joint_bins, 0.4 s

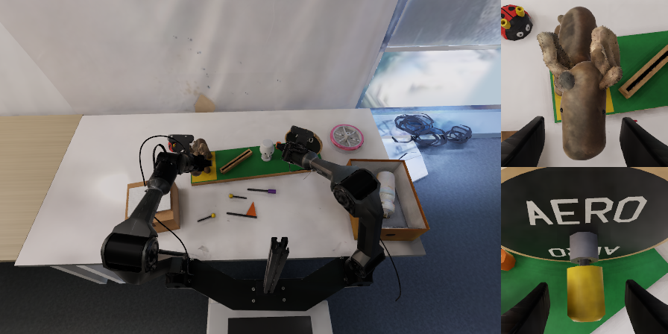R joints 36 113 -78 -45 49 89, 431 -143 117, 57 -28 -77, -43 -90 0, 59. L joints -9 73 -54 2 41 -6, 327 260 203, 57 -4 -82, -5 -100 1, 59. Camera -196 46 966, 55 1 -84, 0 -100 -1

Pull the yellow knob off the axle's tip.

128 128 128 128 128 128 152 127 128 128 128 128 127 154
